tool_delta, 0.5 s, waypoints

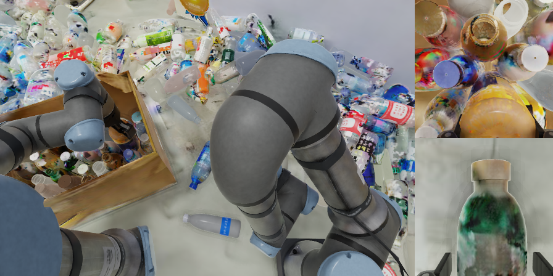R 160 938 167, 0 100 -1, -43 -1 -90, 87. L -294 731 321, 0 100 0, -89 0 45, 67. Camera 961, 0 93 38, 100 0 0

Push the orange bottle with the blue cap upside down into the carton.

R500500499501500500501 L500500512500500500461
